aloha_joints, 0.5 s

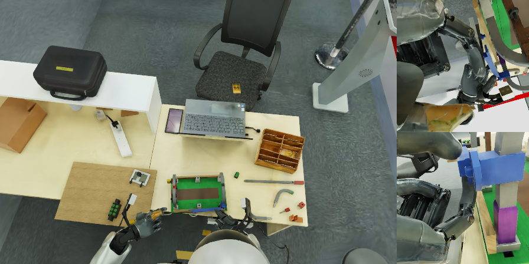R joints -3 -1 32 -94 -50 -33 25, 315 -38 94, 54 83 13, 33 -6 -94, 13, tips 29 114 122, 18 135 132, 2 107 74, -19 110 78, -39 109 74. L joints 6 30 -19 -105 80 -4 25, 284 192 177, 24 -85 47, -34 38 86, 35, tips 55 -109 117, 59 -151 129, 28 -105 68, 7 -114 72, -12 -119 68. Camera 74 43 1320, 46 1 -89, 5 -100 1
[0.109, 0.527, -0.335, -1.826, 1.391, -0.068, 0.431, 0.37, 0.055, -0.109, 0.117, 0.059, -0.151, 0.129, 0.028, -0.105, 0.068, 0.007, -0.114, 0.072, -0.012, -0.119, 0.068, -0.044, -0.015, 0.554, -1.644, -0.878, -0.572, 0.444, 0.14, 0.029, 0.114, 0.122, 0.018, 0.135, 0.132, 0.002, 0.107, 0.074, -0.019, 0.110, 0.078, -0.039, 0.109, 0.074]

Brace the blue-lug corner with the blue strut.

[0.109, 0.527, -0.335, -1.826, 1.391, -0.068, 0.431, 0.41, 0.055, -0.110, 0.116, 0.059, -0.151, 0.129, 0.028, -0.105, 0.068, 0.007, -0.114, 0.072, -0.012, -0.119, 0.068, -0.057, -0.008, 0.596, -1.662, -0.730, -0.680, 0.478, 0.08, 0.029, 0.114, 0.123, 0.018, 0.134, 0.132, 0.002, 0.107, 0.074, -0.019, 0.110, 0.078, -0.039, 0.109, 0.074]
